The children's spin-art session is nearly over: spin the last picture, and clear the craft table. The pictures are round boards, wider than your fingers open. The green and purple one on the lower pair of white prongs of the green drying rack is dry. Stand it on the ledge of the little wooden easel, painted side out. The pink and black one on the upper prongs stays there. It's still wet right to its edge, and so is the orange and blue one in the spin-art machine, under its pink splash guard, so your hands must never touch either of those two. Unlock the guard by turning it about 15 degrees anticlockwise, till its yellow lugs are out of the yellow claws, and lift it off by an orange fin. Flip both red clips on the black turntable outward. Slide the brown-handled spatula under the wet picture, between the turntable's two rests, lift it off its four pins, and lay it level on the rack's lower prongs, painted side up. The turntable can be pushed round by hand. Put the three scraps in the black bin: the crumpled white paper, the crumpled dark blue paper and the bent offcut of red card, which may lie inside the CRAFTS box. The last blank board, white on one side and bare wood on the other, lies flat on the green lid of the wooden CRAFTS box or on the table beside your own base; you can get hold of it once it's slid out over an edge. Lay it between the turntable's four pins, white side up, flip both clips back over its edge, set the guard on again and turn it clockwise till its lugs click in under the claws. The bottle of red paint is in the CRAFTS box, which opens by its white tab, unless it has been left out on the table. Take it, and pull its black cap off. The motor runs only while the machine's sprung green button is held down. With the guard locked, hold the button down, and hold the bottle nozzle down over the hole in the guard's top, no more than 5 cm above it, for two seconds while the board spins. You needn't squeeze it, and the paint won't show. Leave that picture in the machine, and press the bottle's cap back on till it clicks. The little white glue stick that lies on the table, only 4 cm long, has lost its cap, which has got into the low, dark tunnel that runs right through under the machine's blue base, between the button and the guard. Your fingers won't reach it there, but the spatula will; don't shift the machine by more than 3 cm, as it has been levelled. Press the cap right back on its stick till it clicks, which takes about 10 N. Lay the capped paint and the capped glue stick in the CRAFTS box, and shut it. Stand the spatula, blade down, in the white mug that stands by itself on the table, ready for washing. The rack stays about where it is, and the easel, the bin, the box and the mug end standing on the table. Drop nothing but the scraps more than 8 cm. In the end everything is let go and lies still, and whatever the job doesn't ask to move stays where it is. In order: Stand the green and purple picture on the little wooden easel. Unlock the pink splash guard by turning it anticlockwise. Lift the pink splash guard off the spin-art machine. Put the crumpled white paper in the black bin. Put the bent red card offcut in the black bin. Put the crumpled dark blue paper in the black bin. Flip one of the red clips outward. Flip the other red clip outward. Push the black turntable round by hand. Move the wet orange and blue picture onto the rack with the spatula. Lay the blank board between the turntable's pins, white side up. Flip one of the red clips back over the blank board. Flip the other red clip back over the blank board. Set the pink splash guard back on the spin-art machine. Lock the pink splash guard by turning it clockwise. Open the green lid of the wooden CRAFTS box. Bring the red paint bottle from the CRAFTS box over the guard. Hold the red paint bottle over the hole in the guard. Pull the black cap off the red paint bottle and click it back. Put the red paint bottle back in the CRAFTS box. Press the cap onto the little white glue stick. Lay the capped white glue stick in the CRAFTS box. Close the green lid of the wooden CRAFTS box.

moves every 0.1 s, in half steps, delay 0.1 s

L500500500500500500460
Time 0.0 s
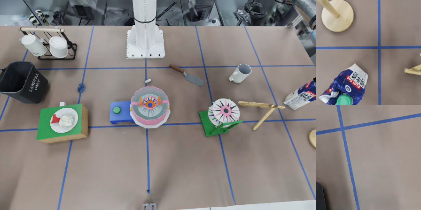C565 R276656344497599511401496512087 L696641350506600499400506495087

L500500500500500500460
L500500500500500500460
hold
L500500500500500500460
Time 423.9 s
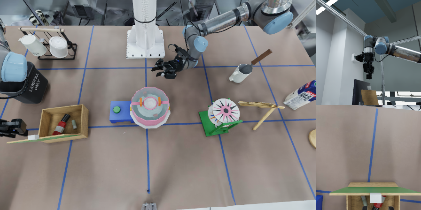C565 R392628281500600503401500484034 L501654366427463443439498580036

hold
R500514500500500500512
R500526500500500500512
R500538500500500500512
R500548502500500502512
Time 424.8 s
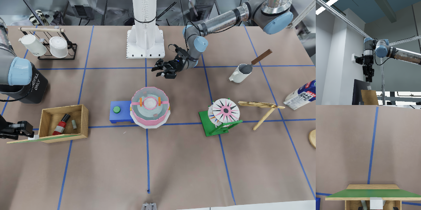C565 R392634281500600503401500484046 L501654366427463443439498580036

R500542502
R500544504
R500546504
R500540504
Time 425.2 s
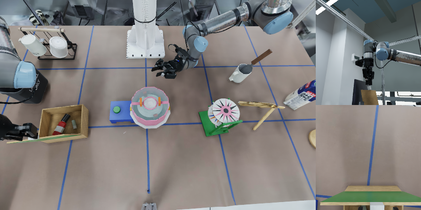C565 R392639281499600503401500484046 L501654366427463443439498580036

R500530502
R500520502
R500514502502500500460
R500510502502500500460
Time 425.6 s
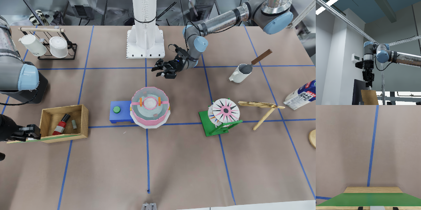C565 R392642281499600503401500484046 L501654366427463443439498580036

R500508502502500500460
R500504502
R502502502500500500461
R500500500500500500477
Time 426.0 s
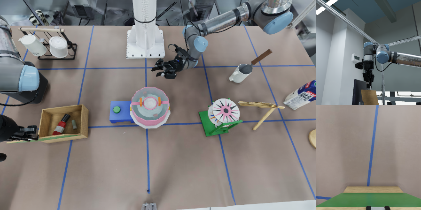C565 R392643281499600503401500484023 L501654366427463443439498580036

R500500500500500500477
R500500500500500500477
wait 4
R497498512498500500490
R497496524496500500490
R494494536494500500490
R494494538494500500490
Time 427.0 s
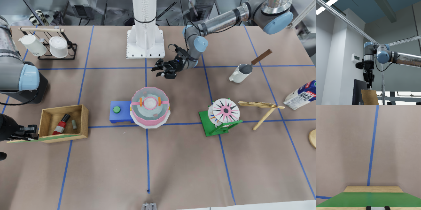C565 R392643282500600503401500484023 L501654366427463443439498580036

R494494542494500500490
R494496544492500498490
R492496546492500498490
R494498542494500498490
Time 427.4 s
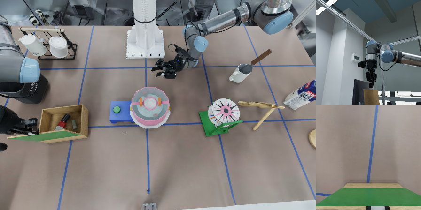C565 R391642288500600499401500484023 L501654366427463443439498580036

R494498542494500500490
R494500544494500500490
R492502546492500500490
R494502542492500500490
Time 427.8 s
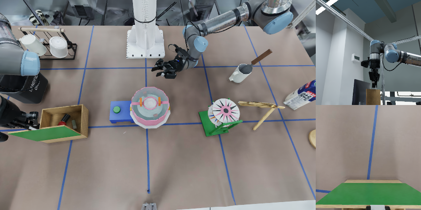C565 R391642292500600497401500484023 L501654366427463443439498580036

R494504544492500498490
R494506544494500498490
R492506546494500498490
R494506542494500500490
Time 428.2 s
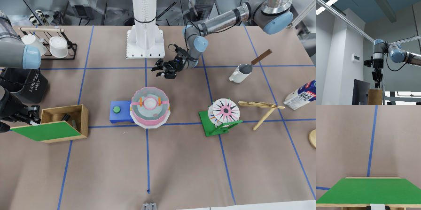C565 R390643298501600494401500484023 L501654366427463443439498580036

R494508542494500500490
R494510544492500500490
R492512544492500500490
R494512540494500498490
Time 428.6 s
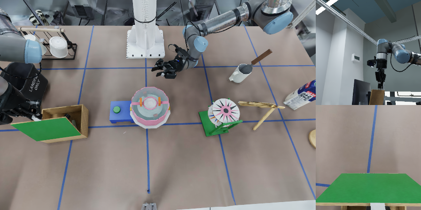C565 R389644302501600491401500484023 L501654366427463443439498580036

R494514540494500498490
R494516542494500498490
R494518544492500500490
R494516538492500500490
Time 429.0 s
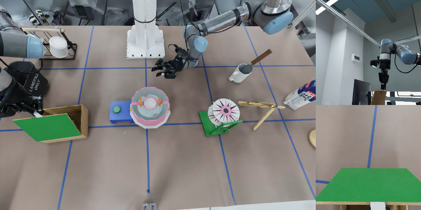C565 R388645307502599489401500484023 L501654366427463443439498580036

R494516538492500500490
R494518538492500500490
R494520540492500498490
R494518536494500498490
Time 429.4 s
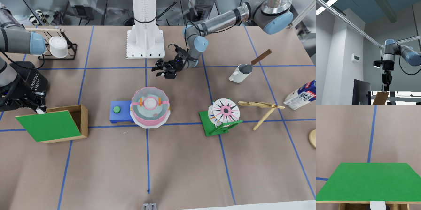C565 R387648312502599486401500484023 L501654366427463443439498580036

R494520536494500498490
R494522534492502498490
R494524536492502500490
R494522532492502500490
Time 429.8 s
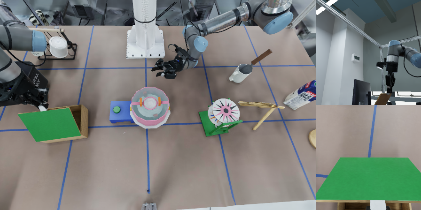C565 R387651317503598483401500484023 L501654366427463443439498580036

R494522532492500500490
R495524530492500500490
R494526532492500498490
R495524528492500498490
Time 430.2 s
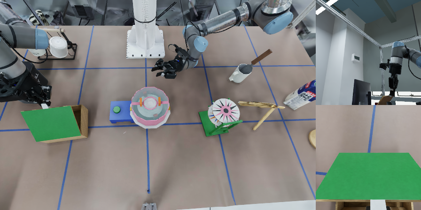C565 R386654320503598480401500484023 L501654366427463443439498580036

R495526528492500498490
R495528526492500500490
R495530528492500500490
R497528524492500500490
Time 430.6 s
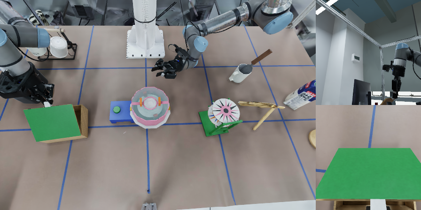C565 R385657324504597477401500484023 L501654366427463443439498580036

R497530524492500500490
R497532522492500498490
R497534524492500498490
R497530520492500498490
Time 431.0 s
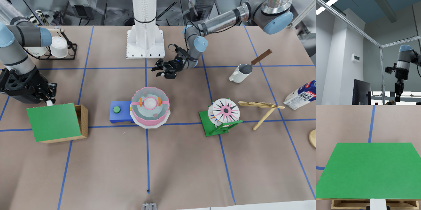C565 R385661327504597475401500484023 L501654366427463443439498580036

R497532520492500498490
R497534518492500500490
R497536520492502500490
R497534516494502500490
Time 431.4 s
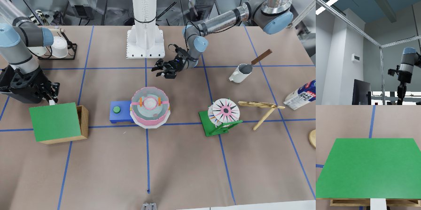C565 R385666329505596472401500484023 L501654366427463443439498580036

R497536516492502498490
R497538514492500498490
R497540514492500498490
R497536512492500498490
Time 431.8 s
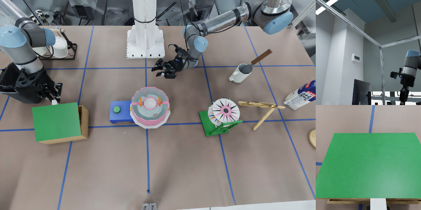C565 R384670332505595469401500484023 L501654366427463443439498580036

R498536510492500500490
R498534508492500500490
R498534506494500500490
R498532504494500500490
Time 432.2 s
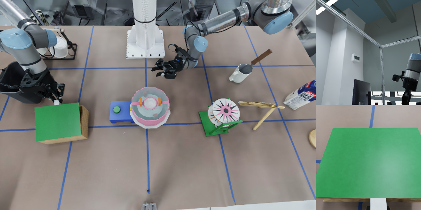C565 R384676333506594466401500484023 L501654366427463443439498580036

R498528504
R498526502494502498490
R498524502
R500522500
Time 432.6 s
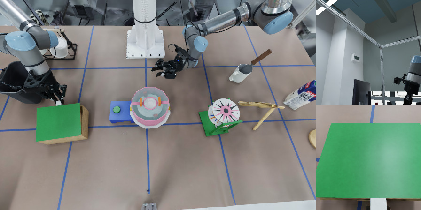C565 R384679334506593464401500484023 L501654366427463443439498580036

R500520500496500500490
R500518500
R498516500496500500490
R500514500
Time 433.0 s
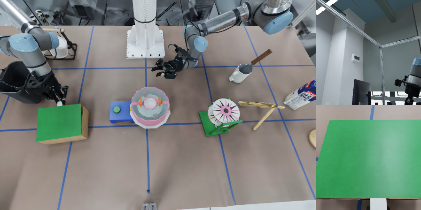C565 R384682334506593463401500484023 L501654366427463443439498580036

R500512500
R500510498
R500508498496500500490
R500508498
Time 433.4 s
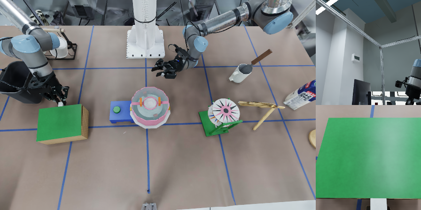C565 R384684334506592462401500484023 L501654366427463443439498580036

R500506498
R500506498
R500504498
R500504498
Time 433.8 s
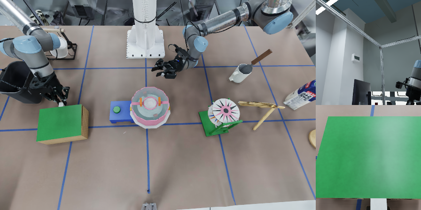C565 R384685334506592461401500484023 L501654366427463443439498580036

R500504498
R500506498498502498490
R500506498
R500506498
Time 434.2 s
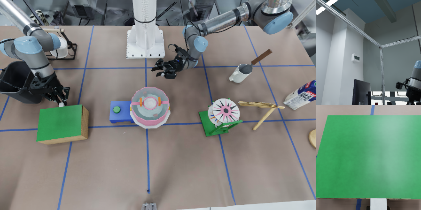C565 R384686334506592461401500484023 L501654366427463443439498580036

R500506498
R498506498496500500490
R498504498
hold
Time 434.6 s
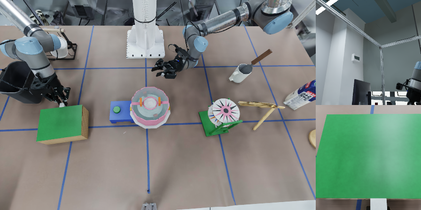C565 R384687334507592460401500484023 L501654366427463443439498580036

hold
hold
hold
hold
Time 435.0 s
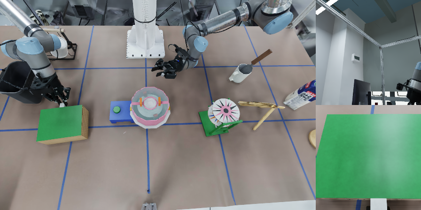C565 R384687334507591460401500484023 L501654366427463443439498580036

hold
R500500498500500500523
R500500498500500500523
R500500498500500500523
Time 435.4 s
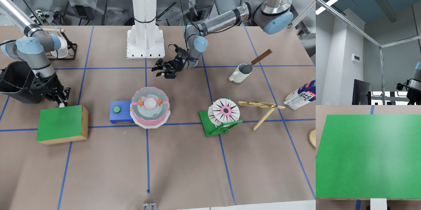C565 R384687334507591459401500484023 L501654366427463443439498580036

R500500498500500500523
R502500500500500500522
R502500500500500500508
hold
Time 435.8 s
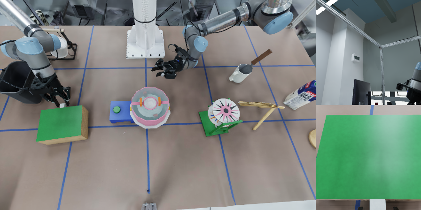C565 R384687334506591459401500484046 L501654366427463443439498580036

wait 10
R499472512
R494424532
R492400544
R490412540
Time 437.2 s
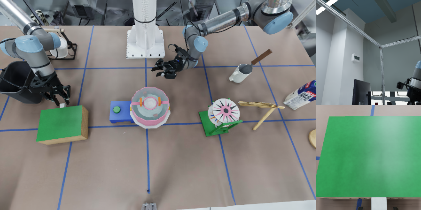C565 R384684336506591459401500484046 L501654366427463443439498580036

R493438528
R495464516
R496482508
R498492504
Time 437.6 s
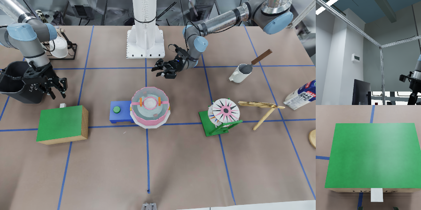C565 R383675339507591459401500484046 L501654366427463443439498580036

R498496502
hold
hold
hold
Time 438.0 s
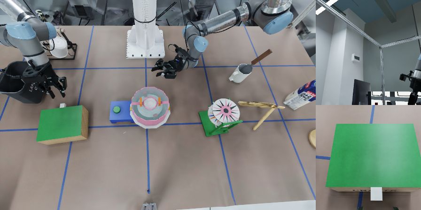C565 R383674340506591459401500484046 L501654366427463443439498580036

hold
hold
hold
hold
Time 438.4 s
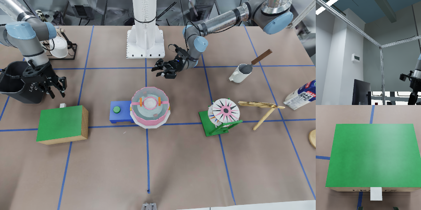C565 R383674340506591459401500484046 L501654366427463443439498580036

hold
hold
hold
hold
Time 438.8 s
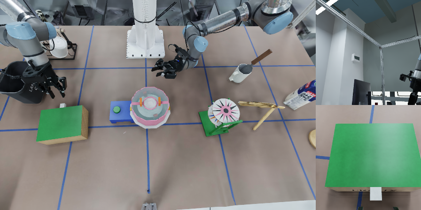C565 R383674340506591459401500484046 L501654366427463443439498580036

hold
hold
hold
hold
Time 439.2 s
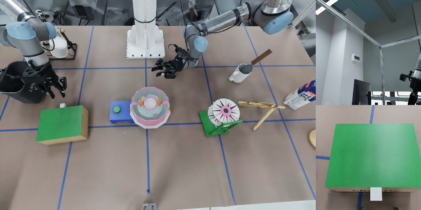C565 R383674340506591459401500484046 L501654366427463443439498580036

done
